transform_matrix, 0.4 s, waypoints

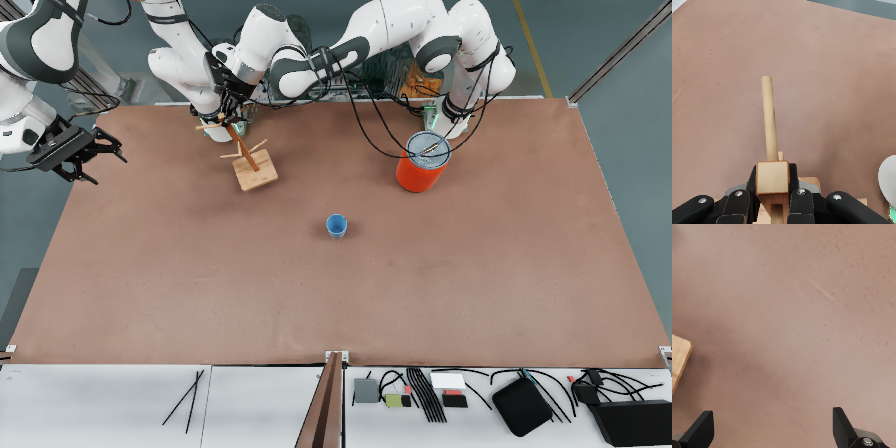R 473 -604 435, 12 13 -98, 73 -69 -1, 89. L 252 -346 377, 25 -62 -75, -92 -40 2, 23. Camera 854 33 1067, -34 -2 -94, 0 100 -2
right matrix: 0.679 0.726 0.115 0.473 0.713 -0.688 0.133 -0.604 0.175 -0.008 -0.984 0.435; gripper: 0.089
left matrix: 0.311 -0.918 0.247 0.252 -0.678 -0.396 -0.619 -0.346 0.666 0.025 -0.746 0.377; gripper: 0.023

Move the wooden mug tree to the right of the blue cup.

right matrix: 0.678 0.725 0.117 0.474 0.713 -0.688 0.132 -0.604 0.176 -0.006 -0.984 0.435
left matrix: 0.307 -0.910 0.278 0.263 -0.676 -0.414 -0.610 -0.355 0.670 -0.001 -0.742 0.348; gripper: 0.000
